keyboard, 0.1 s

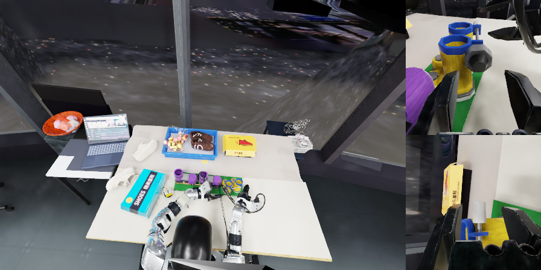R 276 920 441, 46 32 83, 8 92 -40, 41. L 128 927 433, 97 12 21, 21 1 -98, 44. Camera 1019, 3 74 67, 100 -3 0

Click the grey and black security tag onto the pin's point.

R> d10 r11 s13 L> a13 r8 s14
